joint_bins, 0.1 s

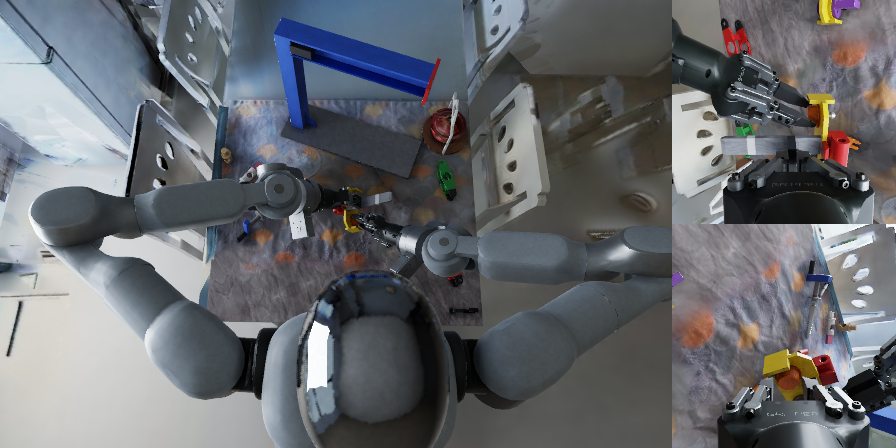R joints 6 33 -83 132 -25 -27 -20, 354 -14 138, 46 59 -66, 40 53 75, 33. L joints -18 -35 74 -126 25 -3 42, 387 -5 190, 25 -56 -79, 0 82 -57, 10. Camera -8 28 1217, 31 1 -95, 2 -100 -1

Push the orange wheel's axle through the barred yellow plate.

133 114 127 138 127 134 124 81 128 128 128 128 128 128 128 0
